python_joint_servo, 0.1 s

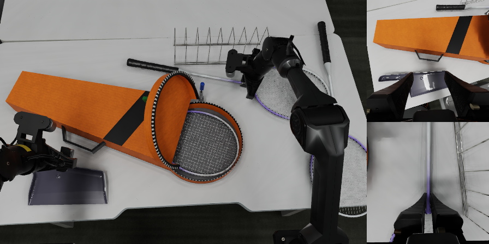R joints 6 141 -114 10 60 -79, 514 -238 14, 11 16 -98, 97 -24 7, 8. L joints 4 68 -38 -12 41 22, 257 286 166, 45 -12 -89, -25 -97 0, 72. Camera -1 6 908, 39 -4 -92, -5 -100 2
right.servo_j([0.107, 2.469, -1.985, 0.166, 1.040, -1.386])
right.gripper.move(0.008)
left.servo_j([0.073, 1.185, -0.661, -0.202, 0.712, 0.385])
left.gripper.move(0.072)

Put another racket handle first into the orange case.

right.servo_j([0.110, 2.468, -2.005, 0.172, 1.065, -1.381])
right.gripper.move(0.000)
